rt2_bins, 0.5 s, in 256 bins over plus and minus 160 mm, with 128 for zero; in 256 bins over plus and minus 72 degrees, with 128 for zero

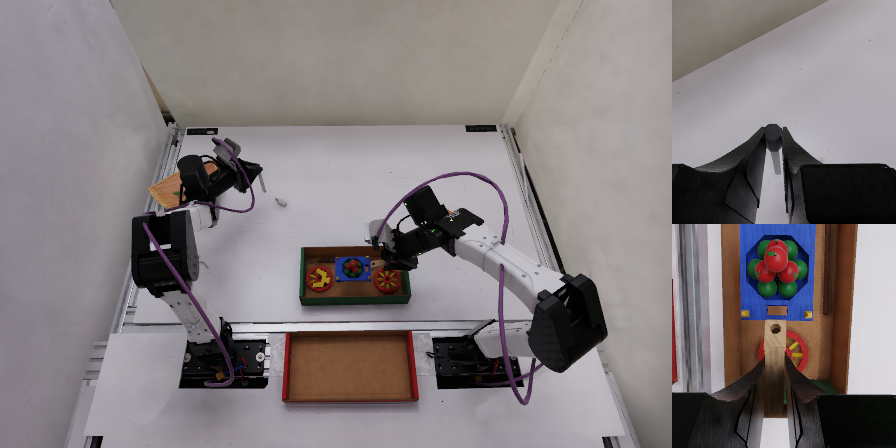R 196 -91 105, -3 69 -73, 100 3 -1, 14. L 478 250 138, 75 -66 -10, -66 -75 -1, 15. Camera -181 18 937, 51 1 -86, 0 -100 -1

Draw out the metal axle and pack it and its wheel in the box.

0 128 128 128 128 128 128 255 128 128 126 128 128 128 255
